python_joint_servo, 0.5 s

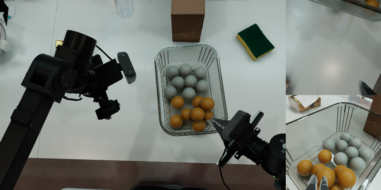R joints 22 60 20 14 -25 -13, 268 -114 135, 60 71 -37, 77 -64 2, 6. L joints -18 98 97 -75 13 48, 337 153 187, 13 -29 -95, -92 -39 0, 79. Camera 150 9 845, 25 9 -96, 3 -100 -8
right.servo_j([0.380, 1.039, 0.344, 0.253, -0.432, -0.230])
right.gripper.move(0.006)
left.servo_j([-0.315, 1.703, 1.701, -1.304, 0.226, 0.830])
left.gripper.move(0.079)

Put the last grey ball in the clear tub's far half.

right.servo_j([0.380, 1.047, 0.328, 0.202, -0.414, -0.229])
left.servo_j([-0.297, 1.700, 1.691, -1.299, 0.267, 0.847])
left.gripper.move(0.080)
